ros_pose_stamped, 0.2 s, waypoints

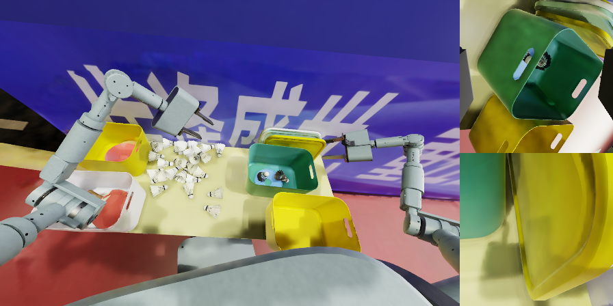R 511 -624 203, 37 68 -63, 91 -40 10, 88. L 591 -18 364, 1 -67 -74, 34 -69 64, 68. Base. Head -11 58. Camera 170 -13 850, 51 -15 -85, -18 -98 6
right_pose: {position: {x: 0.5106, y: -0.6240, z: 0.2034}, orientation: {x: -0.743, y: -0.514, z: -0.382, w: 0.194}}
right_gripper: {position: 0.0877}
left_pose: {position: {x: 0.5913, y: -0.0179, z: 0.3636}, orientation: {x: 0.918, y: 0.164, z: -0.058, w: 0.357}}
left_gripper: {position: 0.0679}
base: {forward: 0.0000, left: 0.0000, turn_left: 0.000}
head: {pan: -0.193, tilt: 1.012}

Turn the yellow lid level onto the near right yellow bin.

right_pose: {position: {x: 0.5106, y: -0.6220, z: 0.2028}, orientation: {x: -0.742, y: -0.517, z: -0.375, w: 0.202}}
left_pose: {position: {x: 0.5933, y: -0.0152, z: 0.3632}, orientation: {x: 0.918, y: 0.094, z: -0.045, w: 0.383}}
left_gripper: {position: 0.0682}
head: {pan: -0.192, tilt: 1.011}
